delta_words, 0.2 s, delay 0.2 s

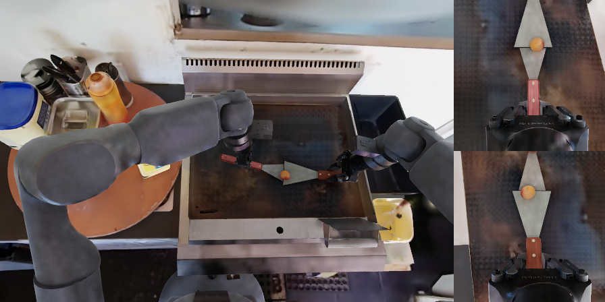R 364 827 271, -24 97 4, 14 -1 99, 26. L 111 823 305, 26 97 -3, -12 0 -99, 22. Camera 965, 5 92 39, 100 -5 0

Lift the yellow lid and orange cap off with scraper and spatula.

R left 4 up 2 away 3 tipleft 1 close 26 L left 2 down 7 tipright 3 close 22
